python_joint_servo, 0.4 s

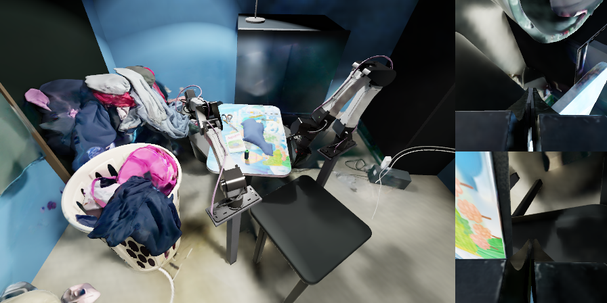R joints 68 80 20 -10 2 97, 62 -79 -19, 17 30 -94, -46 -82 -35, 0. L joints -11 165 145 -34 21 -58, 610 103 -19, 47 -45 -76, 48 -60 64, 0. Camera -373 582 722, 62 -40 -68, -53 -84 1
right.servo_j([1.188, 1.397, 0.345, -0.166, 0.040, 1.698])
right.gripper.move(0.000)
left.servo_j([-0.193, 2.879, 2.525, -0.599, 0.358, -1.013])
left.gripper.move(0.000)

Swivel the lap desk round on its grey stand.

right.servo_j([1.187, 1.397, 0.346, -0.166, 0.040, 1.698])
left.servo_j([-0.193, 2.888, 2.529, -0.607, 0.358, -1.013])
